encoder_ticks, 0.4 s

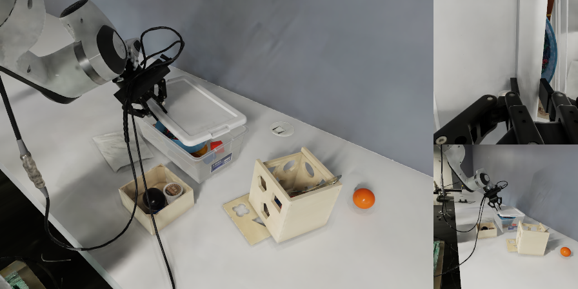R joints 12 1 14 -131 -34 147 -24, 553 219 143, 41 -12 -91, -88 21 -42, 28. Camera 89 -397 661, 58 50 -64, 65 -76 -1
2179,2060,2204,562,1666,3726,1776,28

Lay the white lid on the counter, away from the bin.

2214,1942,2214,530,1761,3650,1704,0
